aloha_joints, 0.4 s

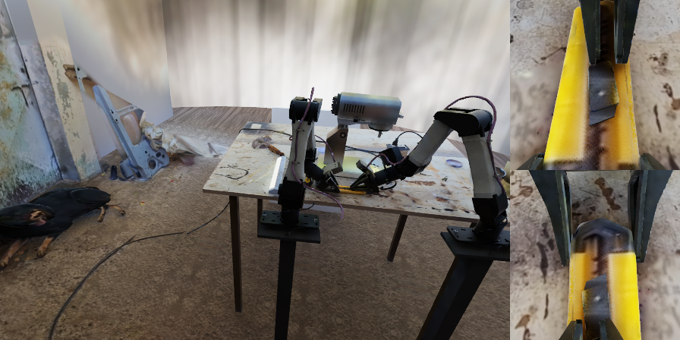R joints 40 118 46 32 -40 -27, 261 50 30, 4 86 -50, 100 -6 -2, 8. L joints -10 114 45 -10 56 76, 272 118 15, -5 -83 -55, -100 5 1, 42. Camera -774 325 649, 87 12 -48, 14 -99 0
[-0.183, 1.984, 0.782, -0.177, 0.973, 1.322, 0.47, 0.699, 2.066, 0.807, 0.552, -0.691, -0.472, 0.09]

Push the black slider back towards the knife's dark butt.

[-0.188, 1.988, 0.789, -0.183, 0.948, 1.321, 0.00, 0.762, 2.115, 0.872, 0.539, -0.633, -0.436, 0.08]
